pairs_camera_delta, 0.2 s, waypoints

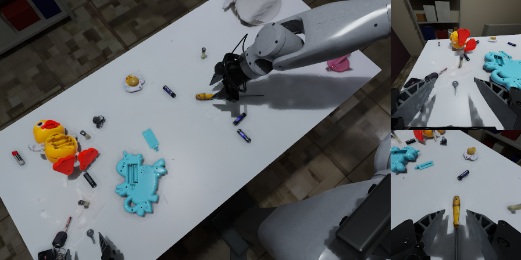R 53 -121 765, -57 28 77, -4 -95 31, 44. L -277 292 633, -41 -56 72, 88 -45 15, 81. Camera 747, 0 -31 -95

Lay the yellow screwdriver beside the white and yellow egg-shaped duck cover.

R: position x=+0 y=+0 z=+0 rotation rx=-0.1 ry=+0.0 rz=+0.2 grip=+1 | L: position x=+0 y=+0 z=+0 grip=+1
